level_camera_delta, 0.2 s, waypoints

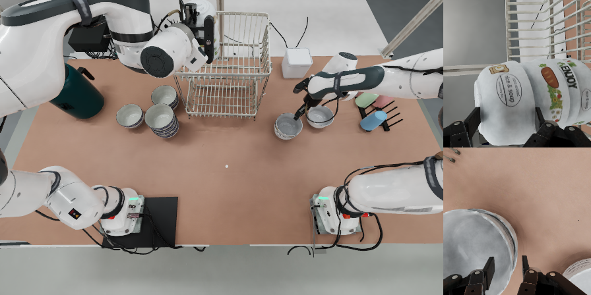R 410 833 498, -15 98 -13, 73 20 65, 40. L -96 427 639, 15 39 91, -7 92 -38, 73. Camera 936, -1 93 36, 100 2 0

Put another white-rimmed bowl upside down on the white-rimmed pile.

R497509506500500500501 L502513497499500500460
